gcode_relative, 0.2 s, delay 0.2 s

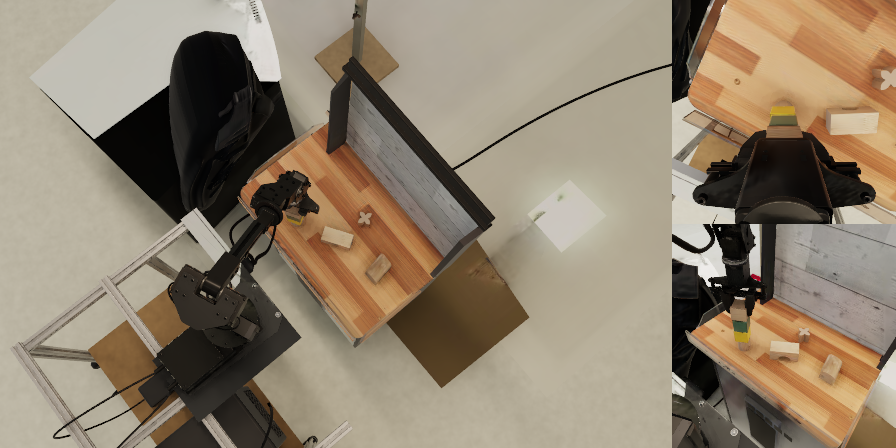R 225 93 114, 1 1 -100, 50 -87 0, 30. Camera 78 -206 1432, 14 17 -98, 77 -64 0

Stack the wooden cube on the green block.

G91 G1 X0.4 Y0.1 Z-1.8 A0.0 B-0.1 C0.0 S22.3
